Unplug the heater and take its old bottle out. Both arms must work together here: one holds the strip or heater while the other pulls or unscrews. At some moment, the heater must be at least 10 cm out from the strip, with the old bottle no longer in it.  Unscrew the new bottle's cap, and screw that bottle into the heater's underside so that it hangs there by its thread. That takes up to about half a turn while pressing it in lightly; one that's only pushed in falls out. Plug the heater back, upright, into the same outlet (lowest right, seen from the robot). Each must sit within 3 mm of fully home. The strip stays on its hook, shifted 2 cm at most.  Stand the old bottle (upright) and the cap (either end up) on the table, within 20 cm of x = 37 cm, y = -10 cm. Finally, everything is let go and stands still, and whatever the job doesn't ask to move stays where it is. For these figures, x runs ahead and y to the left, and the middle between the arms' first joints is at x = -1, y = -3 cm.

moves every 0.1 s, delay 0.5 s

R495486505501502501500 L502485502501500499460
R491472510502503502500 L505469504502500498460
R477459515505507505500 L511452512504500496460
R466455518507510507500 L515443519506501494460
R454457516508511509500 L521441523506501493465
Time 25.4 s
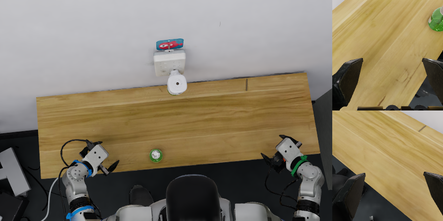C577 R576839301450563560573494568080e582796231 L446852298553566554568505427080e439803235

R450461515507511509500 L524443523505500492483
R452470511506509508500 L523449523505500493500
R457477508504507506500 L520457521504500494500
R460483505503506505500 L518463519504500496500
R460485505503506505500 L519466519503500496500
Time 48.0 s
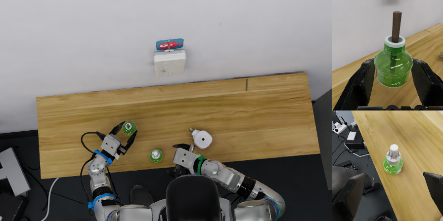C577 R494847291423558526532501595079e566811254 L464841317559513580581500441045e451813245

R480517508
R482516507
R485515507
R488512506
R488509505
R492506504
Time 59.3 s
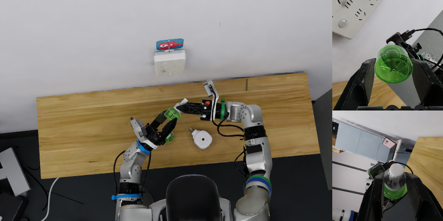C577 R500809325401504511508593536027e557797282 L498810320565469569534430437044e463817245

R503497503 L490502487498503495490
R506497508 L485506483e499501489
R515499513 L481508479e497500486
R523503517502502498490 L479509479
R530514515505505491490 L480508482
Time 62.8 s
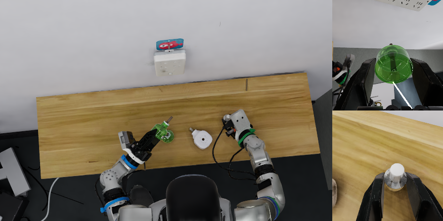C577 R544862328456560567585504552027e567809258 L487815309566469568467406489044e460816241

R507505496
R507505496
R506505496
R507505495
R506505496
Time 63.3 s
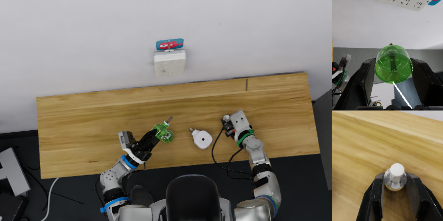C577 R544865329456559568585503552027e565810259 L487815309566469568467406489044e460816241

R505504496
R504504497
R503504497
R503504497
R502503498
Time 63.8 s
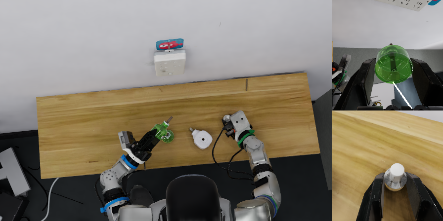C577 R545865329457558569585502552027e565810259 L487815309566469568467406489044e460816241

R502503498498500499526
R502503497498500499526
R501502499499500500521
R501500501500500500505
hold
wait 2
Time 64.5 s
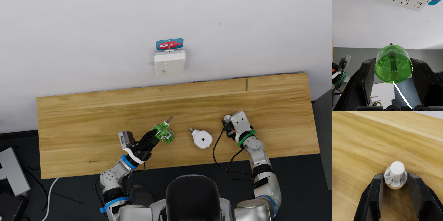C577 R545866328457560568585502552039e565810259 L487815309566469568467406489044e460816241

R501488497
R502478493
R497463485501500502528
R490447486504499504528
R478441478509494507516
R469445468512488510500
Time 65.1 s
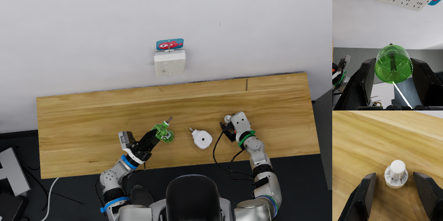C577 R546866327458561567585501552051e566809258 L487815309566469568467406489044e460816241

R465458471514487511500
R468470479514488510500
R471479486513490508500
R477485487510492506500
R482486492508494505500
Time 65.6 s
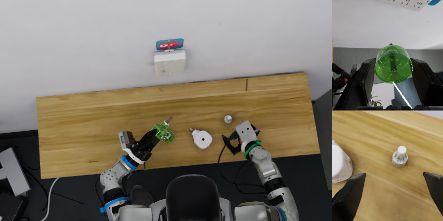C577 R547855315458563565584501554079e575805245 L487815309566469568467406489044e460816241

R484491496507494505500
R485495498507495505500
R487498498506495505500
R489497499506495504500
R489497500506495504500
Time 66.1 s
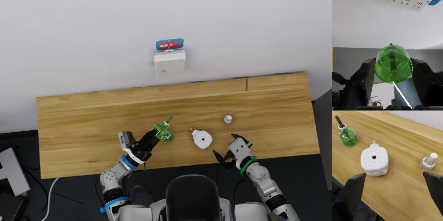C577 R538849304444552565576502564079e577803235 L487815309566469568467406489044e460816241

R489497500505496504500
R490497499505496504500
R491496499505497504500
R492494501504498504500
R494492502504498503500
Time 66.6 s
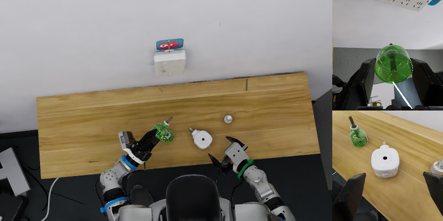C577 R534850302439547563572501569079e576804234 L487815309566469568467406489044e460816241

R495491503503498503500
R495492503503499502500
R495492503503499502500
R496493502503499502500
R497494502
